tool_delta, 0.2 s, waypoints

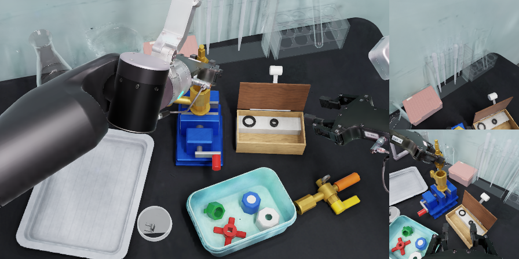R 196 637 430, -65 50 57, 65 0 76, 36. L 10 630 520, 30 64 71, 92 -1 -39, 24. Camera 852, 0 85 53, 100 0 0

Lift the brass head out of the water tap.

R500500500500500500499 L500498499500500500486
